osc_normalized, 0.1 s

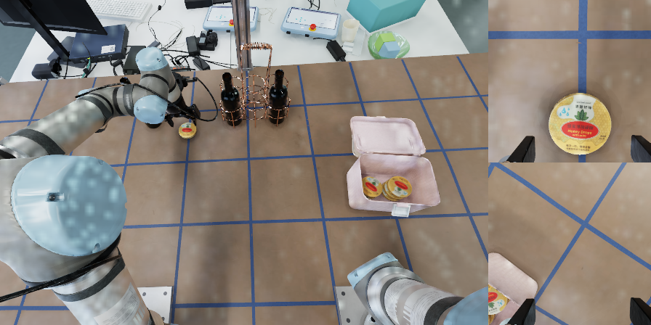R 302 -649 231, -1 0 -100, -83 -55 1, 88. L 686 249 55, -1 0 -100, 1 -100 0, 88. Camera 183 -16 789, 41 4 -91, -2 -100 -5

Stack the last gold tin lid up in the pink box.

[0.000, 0.000, 0.000, 0.000, 0.000, 0.000, -0.99, 0.001, 0.000, -0.036, 0.000, 0.000, 0.000, -1.00]
